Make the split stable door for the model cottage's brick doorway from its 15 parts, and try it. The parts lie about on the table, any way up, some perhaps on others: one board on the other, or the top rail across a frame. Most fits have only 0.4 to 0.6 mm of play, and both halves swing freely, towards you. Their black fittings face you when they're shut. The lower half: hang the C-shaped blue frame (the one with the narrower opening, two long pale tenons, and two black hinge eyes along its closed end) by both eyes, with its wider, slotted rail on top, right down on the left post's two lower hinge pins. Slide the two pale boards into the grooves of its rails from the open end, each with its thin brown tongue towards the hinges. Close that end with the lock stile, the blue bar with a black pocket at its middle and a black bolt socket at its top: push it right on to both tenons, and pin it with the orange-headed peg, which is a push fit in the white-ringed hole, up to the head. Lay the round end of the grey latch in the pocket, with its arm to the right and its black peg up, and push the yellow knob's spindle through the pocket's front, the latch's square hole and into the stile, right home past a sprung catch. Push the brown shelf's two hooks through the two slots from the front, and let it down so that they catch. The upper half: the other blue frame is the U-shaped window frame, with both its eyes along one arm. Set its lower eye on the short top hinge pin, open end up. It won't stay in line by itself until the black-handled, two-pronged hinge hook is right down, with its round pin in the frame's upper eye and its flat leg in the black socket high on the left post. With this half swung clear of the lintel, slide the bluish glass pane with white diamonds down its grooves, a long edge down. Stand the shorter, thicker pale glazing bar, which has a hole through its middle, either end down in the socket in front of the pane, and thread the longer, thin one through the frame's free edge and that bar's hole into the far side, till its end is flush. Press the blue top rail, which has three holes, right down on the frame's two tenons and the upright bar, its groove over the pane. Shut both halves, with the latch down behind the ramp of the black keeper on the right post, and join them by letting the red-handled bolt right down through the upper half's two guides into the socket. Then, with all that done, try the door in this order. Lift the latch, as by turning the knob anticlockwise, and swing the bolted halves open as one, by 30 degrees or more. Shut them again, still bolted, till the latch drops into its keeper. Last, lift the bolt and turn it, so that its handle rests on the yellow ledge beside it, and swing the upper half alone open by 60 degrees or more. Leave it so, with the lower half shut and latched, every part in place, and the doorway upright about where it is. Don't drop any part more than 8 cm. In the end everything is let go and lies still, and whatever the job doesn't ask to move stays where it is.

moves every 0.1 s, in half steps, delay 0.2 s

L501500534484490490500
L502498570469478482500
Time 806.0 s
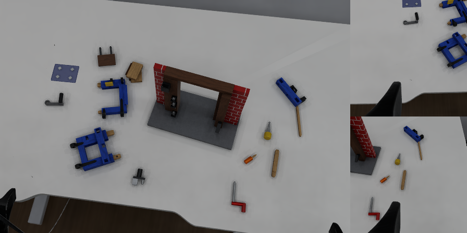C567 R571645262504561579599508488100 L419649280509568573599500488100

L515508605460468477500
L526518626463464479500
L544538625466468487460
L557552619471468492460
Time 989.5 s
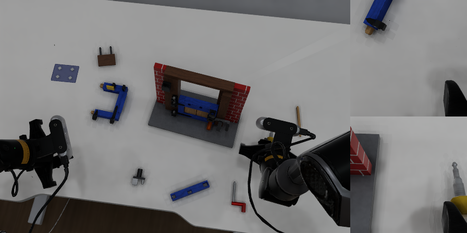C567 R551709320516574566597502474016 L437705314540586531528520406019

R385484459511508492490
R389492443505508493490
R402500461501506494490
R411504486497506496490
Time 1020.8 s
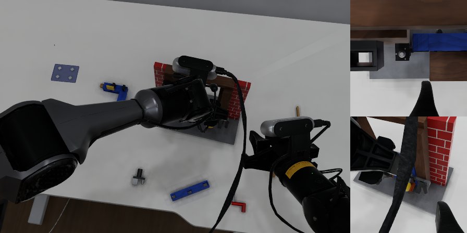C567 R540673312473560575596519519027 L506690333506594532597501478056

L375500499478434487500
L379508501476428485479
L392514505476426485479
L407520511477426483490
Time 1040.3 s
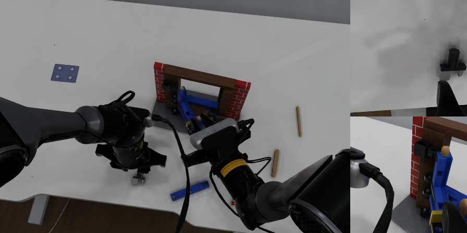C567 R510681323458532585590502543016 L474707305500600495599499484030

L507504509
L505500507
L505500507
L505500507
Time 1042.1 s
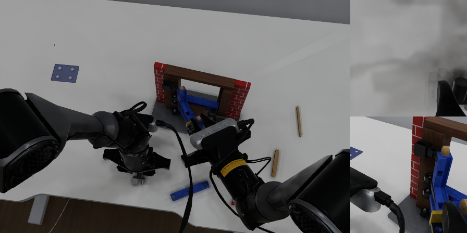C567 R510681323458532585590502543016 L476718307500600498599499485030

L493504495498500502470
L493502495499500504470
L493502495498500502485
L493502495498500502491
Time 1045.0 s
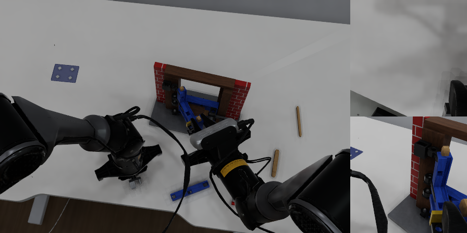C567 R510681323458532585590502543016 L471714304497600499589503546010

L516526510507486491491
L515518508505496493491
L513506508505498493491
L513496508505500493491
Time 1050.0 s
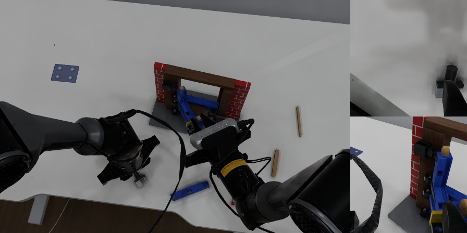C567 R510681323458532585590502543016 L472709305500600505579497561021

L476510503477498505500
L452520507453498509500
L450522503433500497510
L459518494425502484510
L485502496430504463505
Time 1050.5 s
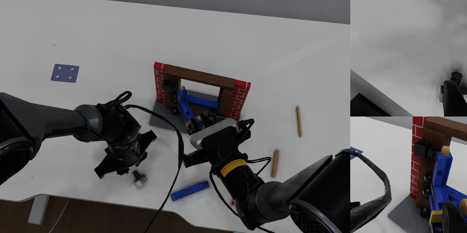C567 R510681323458532585590502543016 L469710307498600491578507562023

L504490501439502450500
L518480514451500440500
L523476523463498435500
L523498507475498453500
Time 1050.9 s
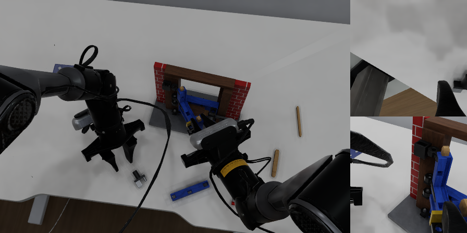C567 R510681323458532585590502543016 L466710309521586453581512557030

L522520485486500474500
L515524480493500491500
L506518483
L498512488
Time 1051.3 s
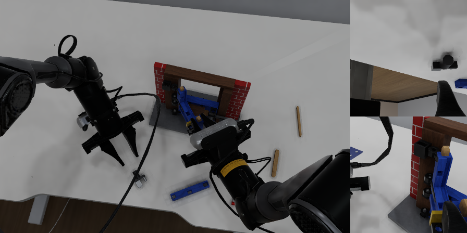C567 R510681323458532585590502543016 L470710310538575446582499557030

L496512488
L494512489
L494512489
L497510490
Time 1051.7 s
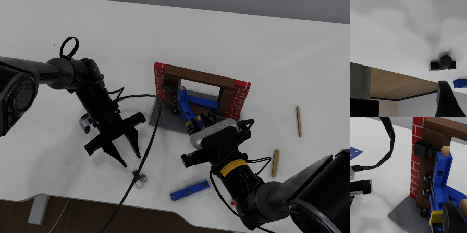C567 R510681323458532585590502543016 L471710310538575446582499557030

L497506494
hold
hold
hold
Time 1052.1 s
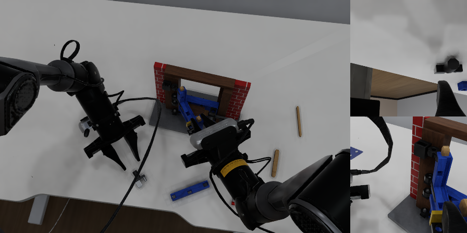C567 R510681323458532585590502543016 L470712309538574445582501557030

hold
L505510491
L510520483502498500500
L515528476
L517532475
L516528482
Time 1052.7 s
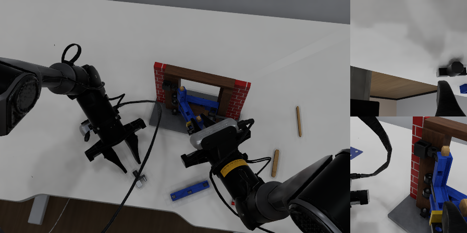C567 R510681323458532585590502543016 L471714307538574445582501558030

L514524486
L509514493
L506506497
L502502498500500500470
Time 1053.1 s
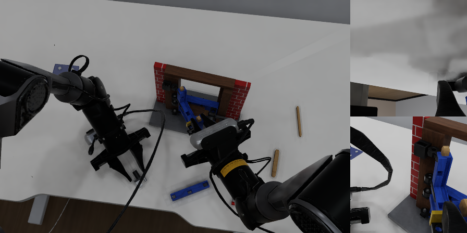C567 R510681323458532585590502543016 L473718304538575446582500558030

L502500498500500500470
L502500498500500500484
L500500500500500500491
L500500500500500500491
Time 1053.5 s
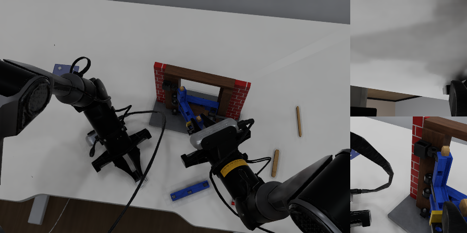C567 R510681323458532585590502543016 L474719303538575446581500558010

L500500500500500500491
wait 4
L500478500
L500458500
L489448506514516510491
L477446509523532519491
L467452523536544529491
L465454539545546532491
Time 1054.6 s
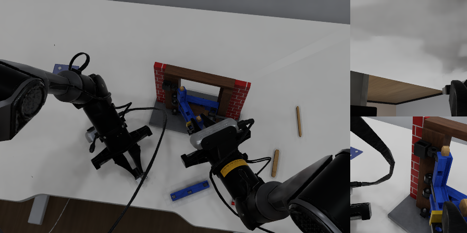C567 R510681323458532585590502543016 L473714304535578448583499555010

L472450562555544531491
L478444578560542528491
L493436592566536523491
L500428603571534520491
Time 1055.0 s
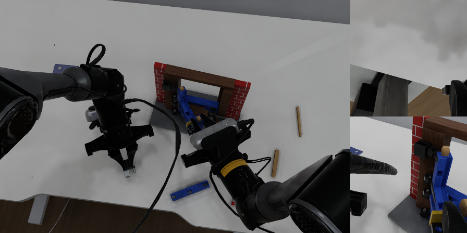C567 R510681323458532585590502543016 L468706309508592462595504531010

L515422609575532514491
L528420611576530510491
L547412609577530501491
L563404604576532495491
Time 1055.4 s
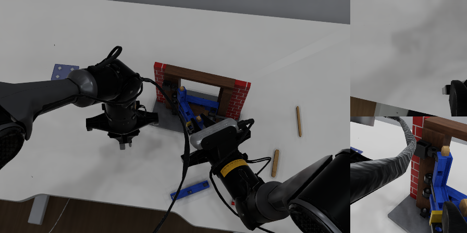C567 R510681323458532585590502543016 L469695324491600501599509510010

L580390594575532490491
L590382584573534486491
L592382566564532481491
L588386552558530480491
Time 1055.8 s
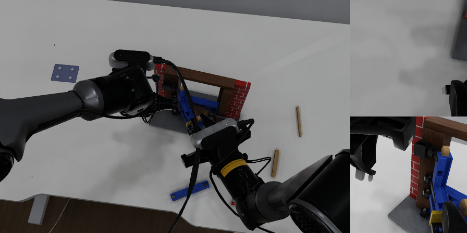C567 R510681323458532585590502543016 L477684335495593535600507495010

L572416536544524482491
L556444527532518483491
L535480519520510487491
L520506511511504492491
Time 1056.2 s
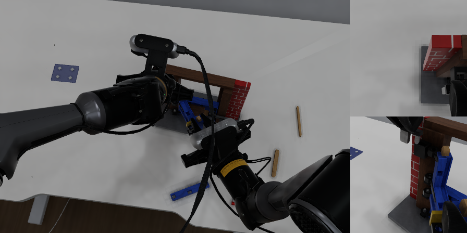C567 R510681323458532585590502543016 L490671342509580559598504480010

L509510509505500495491
L507504505
L507494505
L507492505
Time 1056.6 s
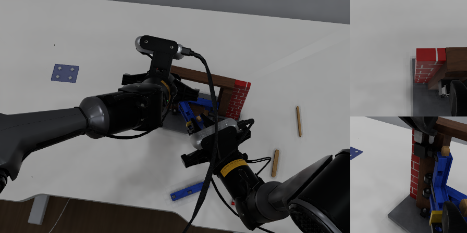C567 R510681323458532585590502543016 L492672343513577562597502478010

L507492505
L507492505
L507492505
L505494503
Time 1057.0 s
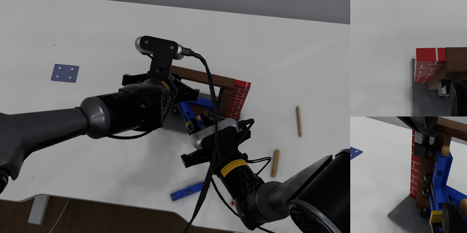C567 R510681323458532585590502543016 L492672343513577563598501478010

L503494504
L502496502
L502496502
L502496502
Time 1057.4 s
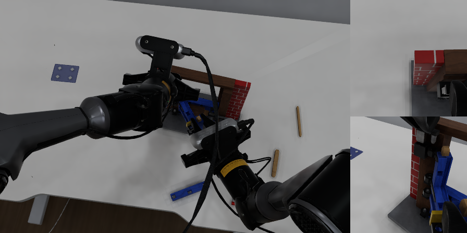C567 R510681323458532585590502543016 L493672344514576563597501477010

L502496502
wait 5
L499502496
L499504492500502498491
L499504492
L497504494
L495502495
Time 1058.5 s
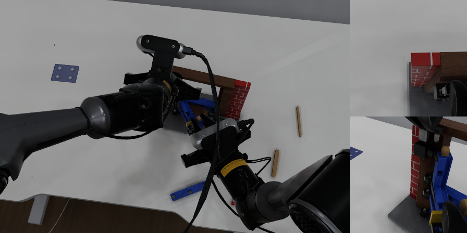C567 R510681323458532585590502543016 L494671343515576563597500477010

L493502495
L494504497
L494506497
L496506499
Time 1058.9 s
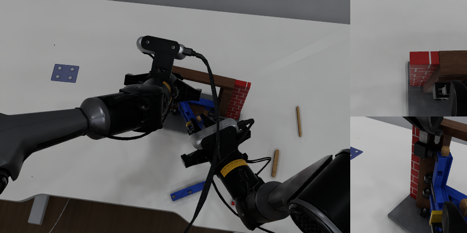C567 R510681323458532585590502543016 L494672343516576563597500477010

L496508499
L496508501
L496510501
L496508501
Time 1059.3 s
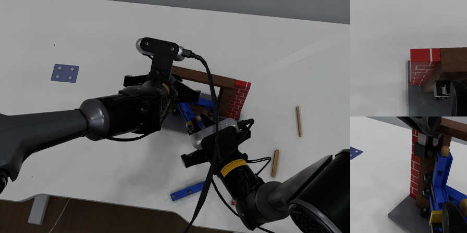C567 R510681323458532585590502543016 L493672343516576563597499476010

L496508499
L496512499
L496514501
L496516501
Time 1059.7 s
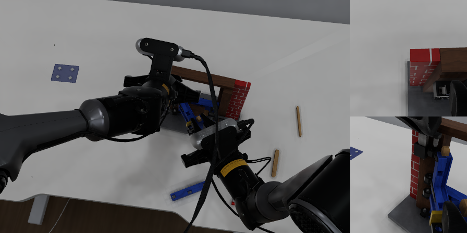C567 R510681323458532585590502543016 L493673343516575564597499476010

L496518501
L498518498
L498516498
L498514498
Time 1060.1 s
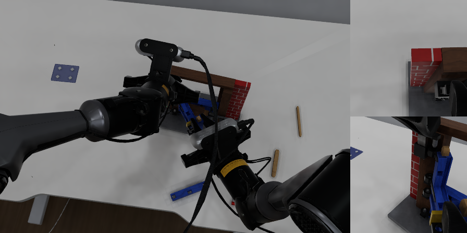C567 R510681323458532585590502543016 L493673343516575564597499477010

L498514498
L498514498
L498512498
L498508498
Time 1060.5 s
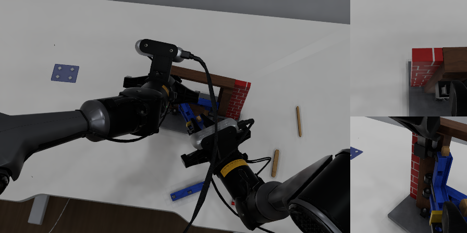C567 R510681323458532585590502543016 L493674343516575564597499477010

L498504498
L498502498
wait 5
R500500500502500500514
R500500500502500500512
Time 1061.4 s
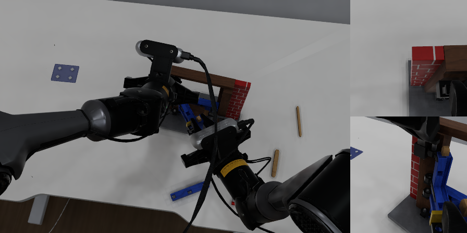C567 R510681323458532585590502543016 L493674343516575564597499476010

R500500500500500500508
hold
hold
hold
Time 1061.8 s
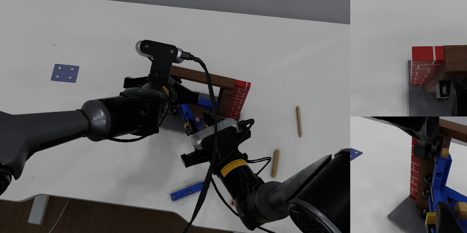C567 R510681323458531585590501543026 L493675343516575564597499476010

R508496485
R514488472
R513488474
R506488487
R502490498
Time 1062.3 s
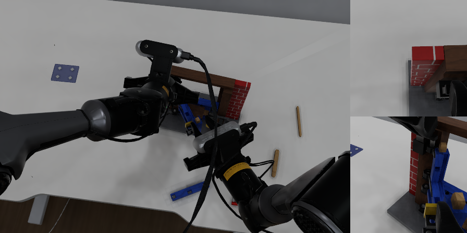C567 R512681320458533585590501544026 L493675343516575564597499476010

R500490500
R500490500
R502490500
R502492500
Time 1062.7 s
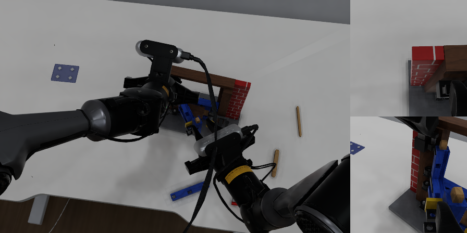C567 R512680319458533585590501544026 L493675343516575564597499476010

R500496500
hold
hold
hold
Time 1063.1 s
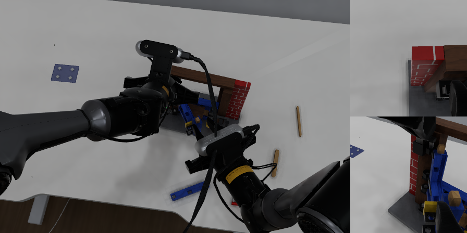C567 R512679319458532585590501544026 L493675343516575564597499476010

L502510500
L502518500500500502491
L502516500
L500512498
L500508498
L500506498
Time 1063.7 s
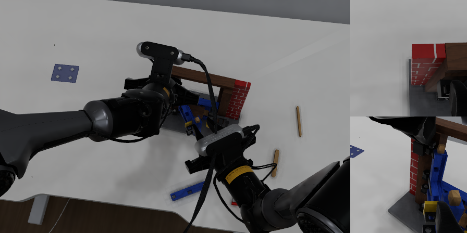C567 R512679319458532585590501544026 L493676343516576564597500476010

L502506498
L502506498
L500504498
hold
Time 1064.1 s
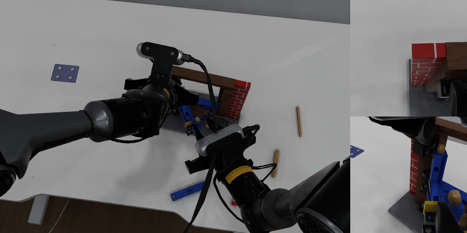C567 R512679319458532585590501544026 L493676343516576564597500476010

hold
L500502498500500500514
L500502500500500500512
L500502500500500500508
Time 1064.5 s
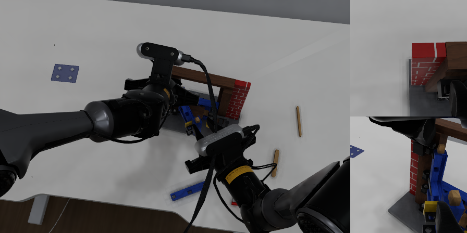C567 R512679319458532585590501544026 L493677343515576564597500476012

L503488510
L504484512
L504484512
L500470500
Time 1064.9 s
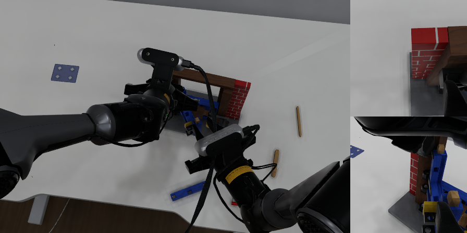C567 R512679319458532585590501544026 L493679342514577562597501476021

L498458488
L495450478
L490452469
L489470477
L488486486
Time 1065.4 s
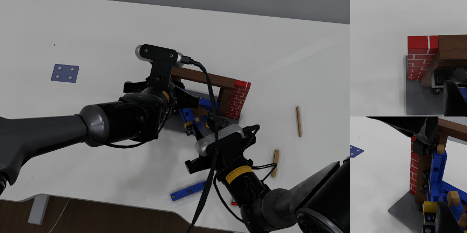C567 R512679319458532585590501544026 L493672339517575564597498476021

L491498493
L491502493
L491502495
L491500495
